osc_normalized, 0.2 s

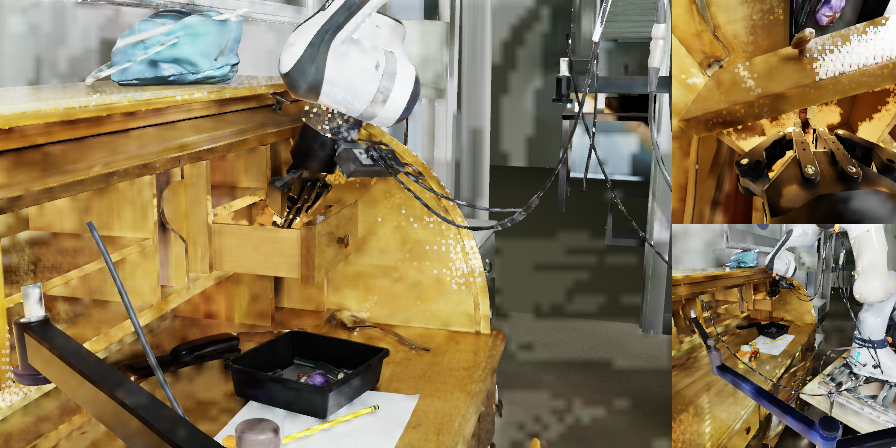R 715 -108 202, 43 13 -89, -6 99 11, 9. Camera -77 824 468, 58 -79 -21, -80 -59 0

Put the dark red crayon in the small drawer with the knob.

[0.003, 0.001, 0.000, 0.000, 0.000, 0.000, 1.00]
